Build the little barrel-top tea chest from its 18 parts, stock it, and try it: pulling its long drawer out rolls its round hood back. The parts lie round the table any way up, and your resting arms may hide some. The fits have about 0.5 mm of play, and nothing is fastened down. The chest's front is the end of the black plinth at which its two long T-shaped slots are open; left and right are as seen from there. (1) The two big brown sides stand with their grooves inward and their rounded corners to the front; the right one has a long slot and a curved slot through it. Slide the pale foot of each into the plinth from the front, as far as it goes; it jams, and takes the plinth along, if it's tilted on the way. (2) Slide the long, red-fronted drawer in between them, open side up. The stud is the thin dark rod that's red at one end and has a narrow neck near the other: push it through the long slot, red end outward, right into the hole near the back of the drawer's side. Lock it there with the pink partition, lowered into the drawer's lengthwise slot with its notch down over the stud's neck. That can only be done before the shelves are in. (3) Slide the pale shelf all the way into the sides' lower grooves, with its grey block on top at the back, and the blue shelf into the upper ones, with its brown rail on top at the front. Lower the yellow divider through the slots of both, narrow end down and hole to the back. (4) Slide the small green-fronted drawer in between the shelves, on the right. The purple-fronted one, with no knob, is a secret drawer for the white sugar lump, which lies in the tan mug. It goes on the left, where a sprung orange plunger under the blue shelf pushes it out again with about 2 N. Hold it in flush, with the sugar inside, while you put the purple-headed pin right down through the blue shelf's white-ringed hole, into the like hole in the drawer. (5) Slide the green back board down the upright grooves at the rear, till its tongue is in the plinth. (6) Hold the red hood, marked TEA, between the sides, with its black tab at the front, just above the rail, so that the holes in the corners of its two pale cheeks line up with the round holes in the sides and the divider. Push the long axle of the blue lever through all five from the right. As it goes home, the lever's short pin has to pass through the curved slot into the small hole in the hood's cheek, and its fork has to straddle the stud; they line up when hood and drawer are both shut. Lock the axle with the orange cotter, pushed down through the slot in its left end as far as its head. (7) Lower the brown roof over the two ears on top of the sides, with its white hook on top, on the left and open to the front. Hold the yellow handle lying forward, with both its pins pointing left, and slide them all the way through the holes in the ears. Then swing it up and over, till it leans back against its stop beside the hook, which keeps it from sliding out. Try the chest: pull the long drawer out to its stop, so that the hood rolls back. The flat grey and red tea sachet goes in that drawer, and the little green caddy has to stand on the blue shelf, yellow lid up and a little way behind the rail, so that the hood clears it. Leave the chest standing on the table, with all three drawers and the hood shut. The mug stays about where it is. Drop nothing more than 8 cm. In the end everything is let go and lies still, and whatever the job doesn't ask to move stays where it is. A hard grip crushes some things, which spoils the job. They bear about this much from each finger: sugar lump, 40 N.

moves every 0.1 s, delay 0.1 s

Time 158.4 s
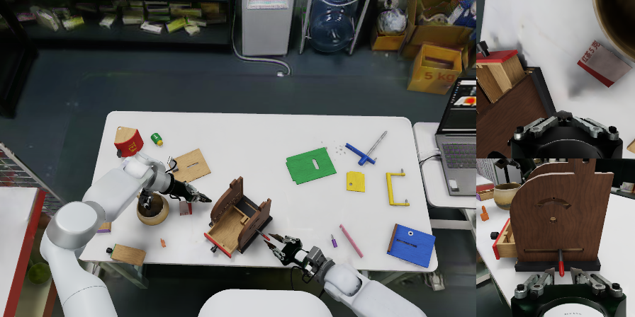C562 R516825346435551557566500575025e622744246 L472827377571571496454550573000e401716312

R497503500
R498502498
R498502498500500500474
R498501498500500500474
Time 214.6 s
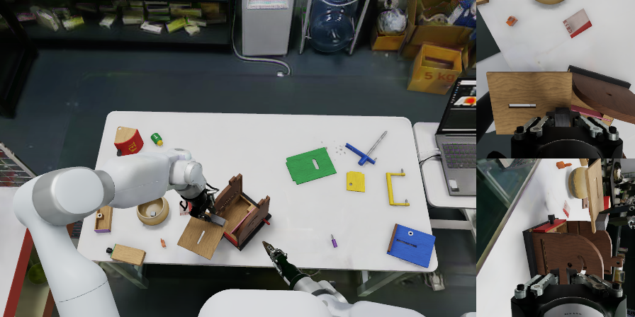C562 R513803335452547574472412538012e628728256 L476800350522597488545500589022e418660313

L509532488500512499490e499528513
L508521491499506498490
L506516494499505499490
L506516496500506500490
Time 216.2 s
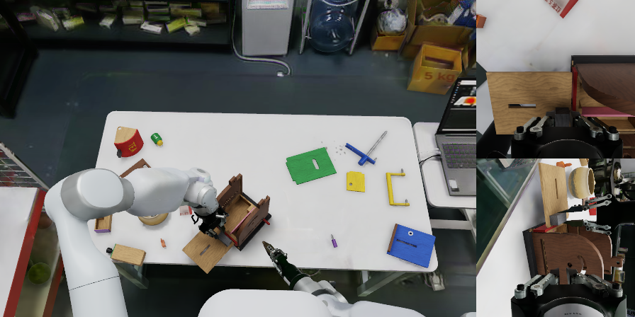C562 R513803335452547574472412538012e628728256 L481820343518597483566501575022e420678321

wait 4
L503500501
L504500503
L505500504
L504500505
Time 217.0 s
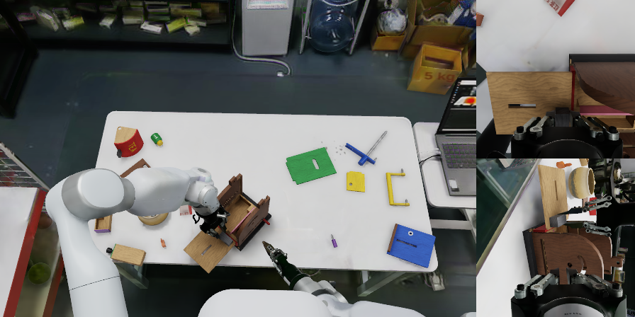C562 R513803335452547574472412538012e628728256 L482820343519597483566500575022e420678321

L504500505e498507501
L504500505e496508501
L504500505
L504500505
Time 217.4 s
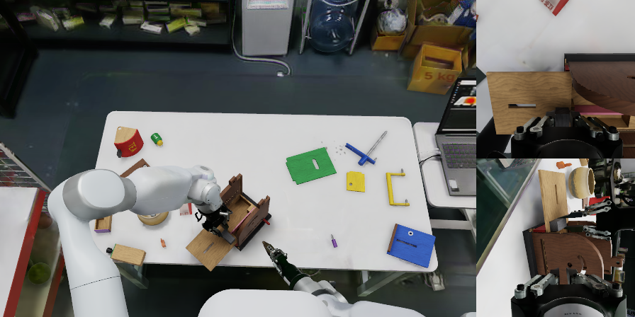C562 R513803335452547574472412538012e628728256 L483820345519597483566501575022e420680321

L503500504
L502499502
hold
hold
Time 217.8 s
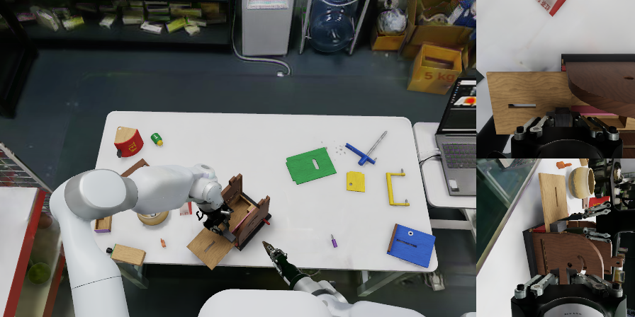C562 R513803335452547574472412538012e628728256 L484820346519597483566500575022e421681322

L504499505
L507499509
L510499512
L509499511
L507500508e498510501
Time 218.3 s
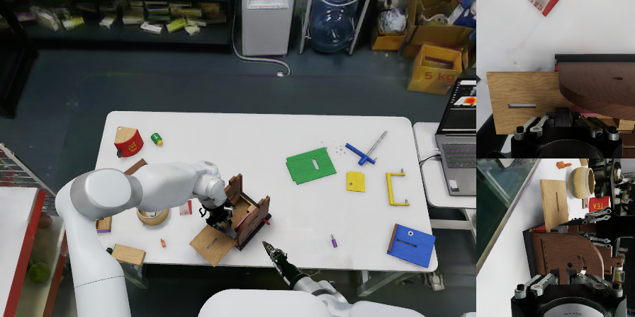C562 R513803335452547574472412538012e628728256 L487820349519597483566501575022e423682322

L506500507e495510501
L506499507
L505499507
L505499506
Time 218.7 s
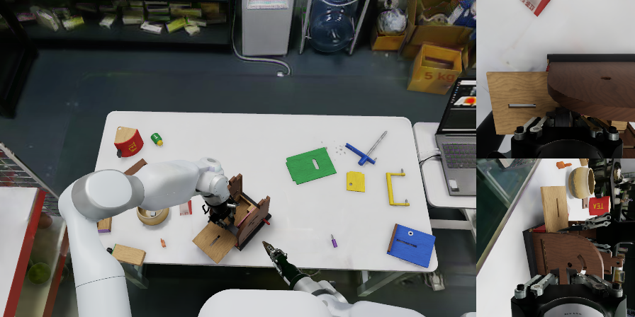C562 R513803335452547574472412538012e628728256 L489820351519597483566501575022e423685323

L505499505
L504499504e497508500
L504499504e496509500
L504499504
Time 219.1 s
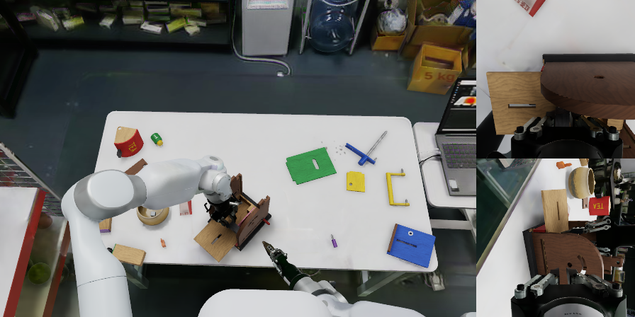C562 R513803335452547574472412538012e628728256 L490820352519597482566501575022e423687323

L502499503
L500499502
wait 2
L500500501500500500514
L500500501500500500510
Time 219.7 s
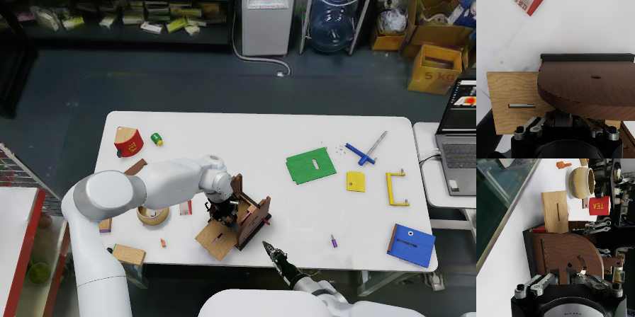C562 R513803335452547574472412538012e628728256 L490820353519597483566501575022e423687323

L501500501500500500508
hold
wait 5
L499497500
L498494501
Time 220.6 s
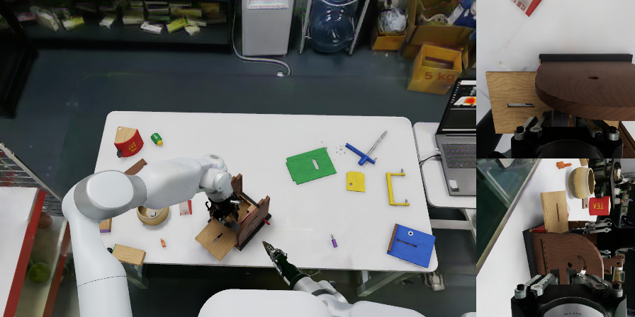C562 R513803335452547574472412538012e628728256 L491820353519597483566501575031e423687323

L497489502
L497485503
L497479505e487493495
L496474506e485492494
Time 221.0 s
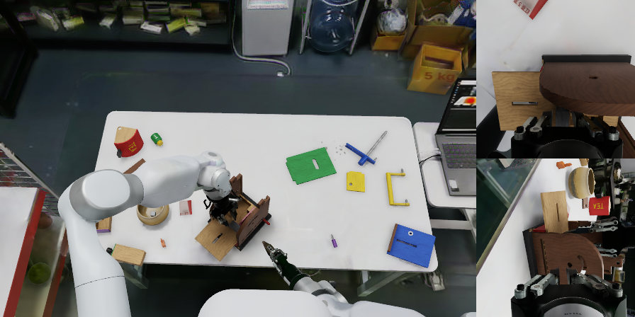C562 R513803335452547574472412538012e628728256 L489815353518597482566502575031e421685322

L499482505
L501493503
hold
hold
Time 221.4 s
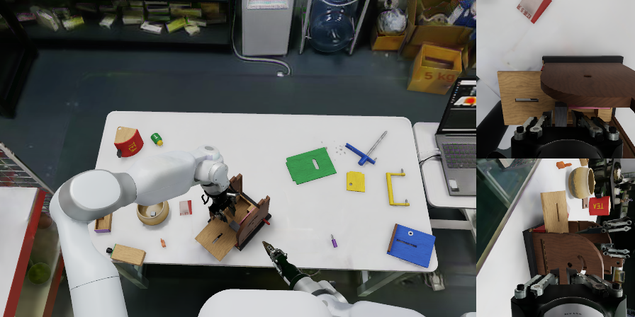C562 R513803335452547574472412538012e628728256 L488810355519597482566501575031e417683321

hold
L488501492506499499470
L476503484511497498470
L468504474510497497481
L471504471509498497500
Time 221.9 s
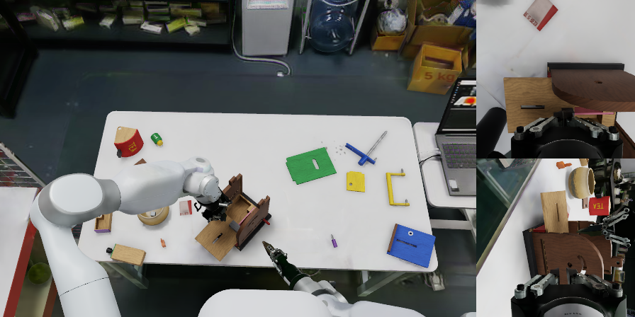C562 R513803335452547574472412538012e628728256 L483811352522597494563491577000e409681317

L472504471510497496500
L473505471510496496500
L483504478505498498500e484489485
L488505480505498497500e490490489
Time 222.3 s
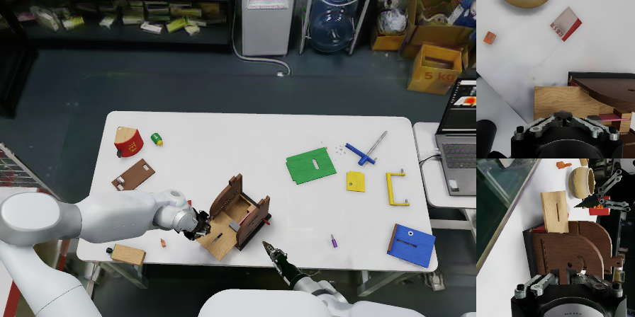C562 R513803335452547574472412538012e628728256 L472813343527596509559476577000e392679306

L486506485508497496500
L482510476506496496500
L487508481505497496500e491496490
L493505486501498498500e506489502
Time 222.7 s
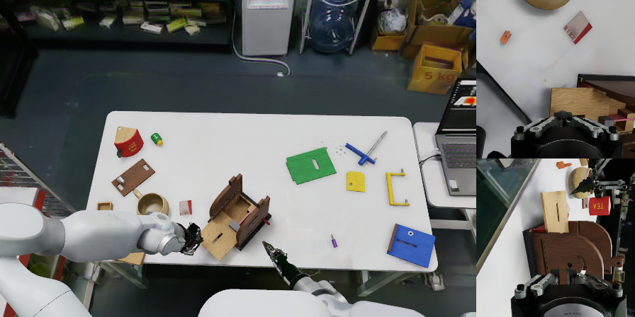C562 R513803335452547574472412538012e628728256 L466816337533592522553463576000e386678301

L493504490502498499500
L496502493505497498500
L495505488503497498500e502497501
L497504488502498497500e509493506
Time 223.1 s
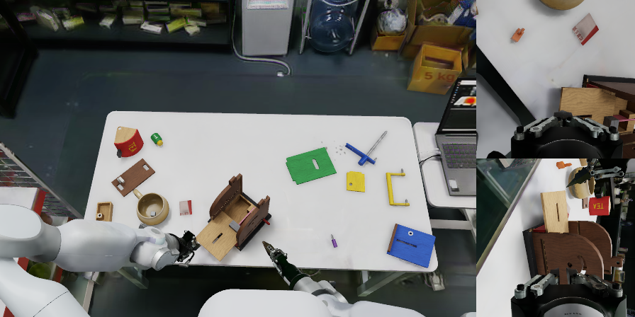C562 R513803335452547574472412538012e628728256 L465817334535590527549458576000e386676300

L495504491503498498500
L495504491503498499500
L496504490502498498500e507498505
L497503492e514492510
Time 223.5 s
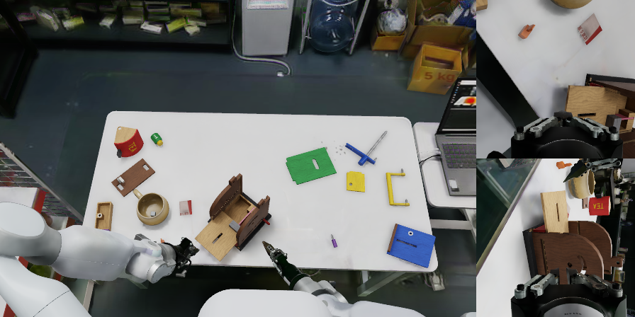C562 R513803335452547574472412538012e628728256 L464818331538587533544452576000e387675301

L496502496
hold
hold
hold
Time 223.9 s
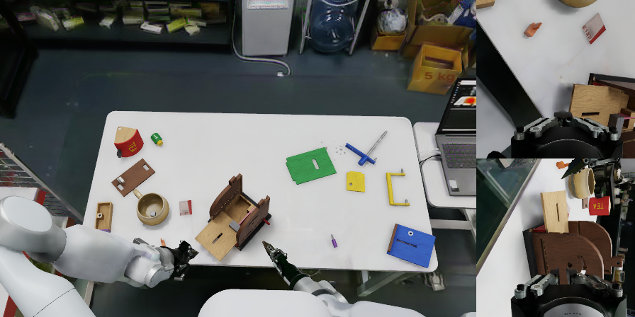C562 R513803335452547574472412538012e628728256 L463818330537587532545453576000e390674303

L504506502501499500500
L509511505
L511514506e521508520
L510512509e524504520
L509508510
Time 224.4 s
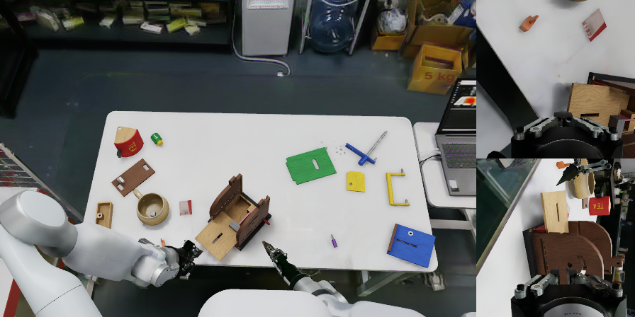C562 R513803335452547574472412538012e628728256 L467822333537586534544452576000e395677308

L509503511
L512500514
L512500514
L512500513e514499508
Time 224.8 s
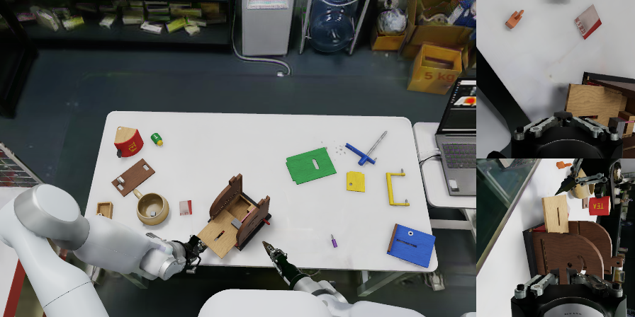C562 R513803335452547574472412538012e628728256 L470823337537587533544452576000e400677311

L512499513e514498508
L512499514
L512499515
L512500514
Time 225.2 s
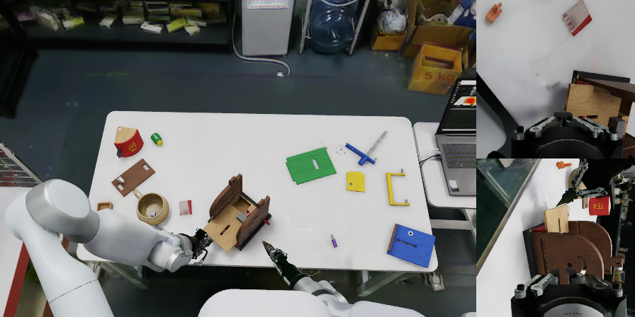C562 R513803335452547574472412538012e628728256 L474823342537587533544452576000e405677314

L512500513
L508500509
L507499507
L507500507
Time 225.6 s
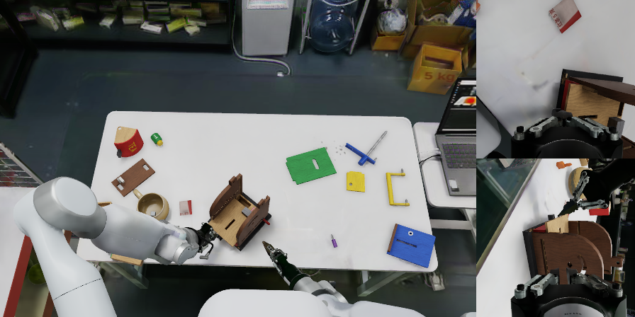C562 R513803335452547574472412538012e628728256 L478823346537587533544452576000e408678316

L508500508
L506500506
L505500504
L505500504
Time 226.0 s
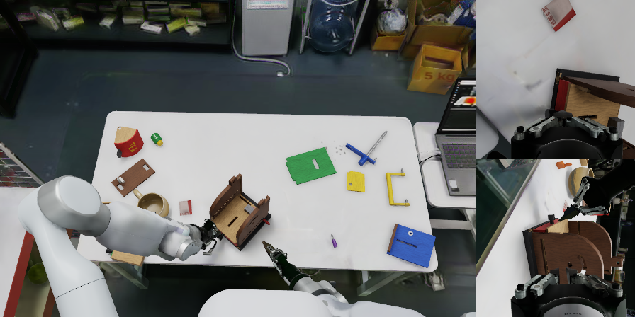C562 R513803335452547574472412538012e628728256 L480823349537587534544452576000e409678316

L505500505e498504500
L505500506e498504500
L505498506
L504497506
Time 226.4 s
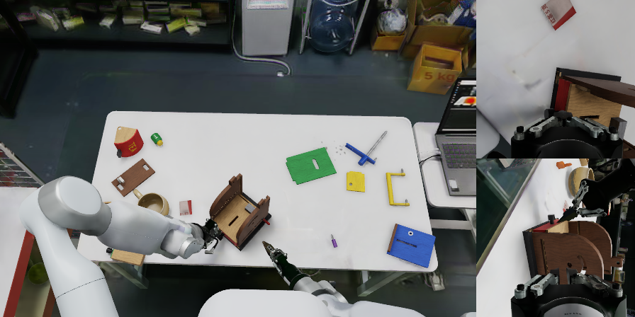C562 R513803335452547574472412538012e628728256 L481823349536587532545453576000e409679317

L504497506
L504497506
L504497505
L504497504
L503498503
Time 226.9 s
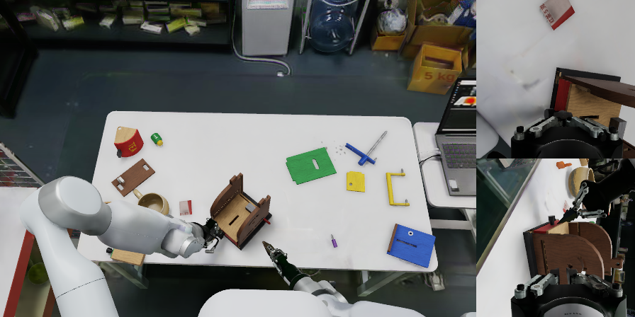C562 R513803335452547574472412538012e628728256 L481823349536587533544453576000e409679317

L502499502
hold
hold
hold
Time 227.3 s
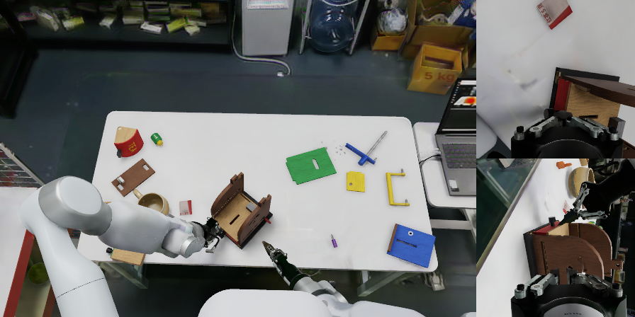C562 R513803335452547574472412538012e628728256 L482823350537587533544452576000e409679317

L501500502
L503500503
L503499504
L503500503
L501501501
hold
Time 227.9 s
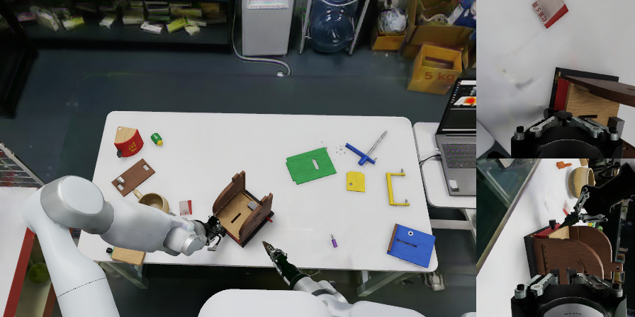C562 R513803335452547574472412538012e628728256 L483823352537587534544452576000e410679317

L499501499
L499500499
L499499499
L499497498
L500497499
L500499500
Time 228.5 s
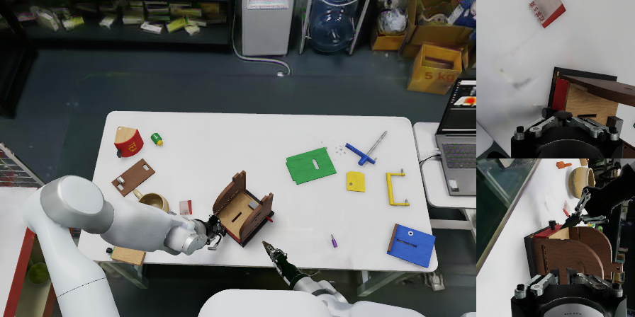C562 R513803335452547574472412538012e628728256 L484822352537586534544451575000e410679317

L498502499
L498503499
L499503500
L500502501
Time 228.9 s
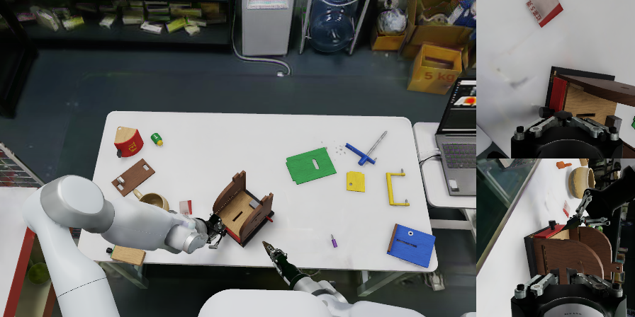C562 R513803335452547574472412538012e628728256 L484821353537586534544451576000e410679317

hold
hold
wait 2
L494494494
L489488489
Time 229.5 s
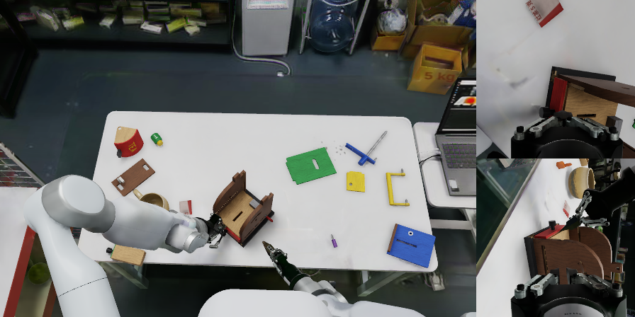C562 R513803335452547574472412538012e628728256 L485821353538586534544451575000e409677316

L485485484
L482487481
L488493487
L492500492
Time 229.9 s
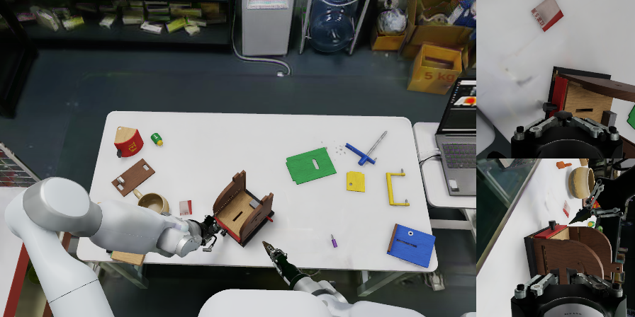C562 R513803335452547574472412538012e628728256 L481815349538586534544451575000e406673313

L495503494
L495504495
L495504495
L495503495
L496503496
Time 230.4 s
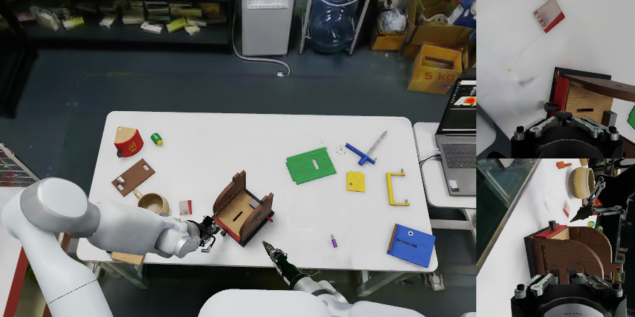C562 R513803335452547574472412538012e628728256 L480815349538586534544451575000e405673313

L498502498
L499501499
hold
R515502500496502501540
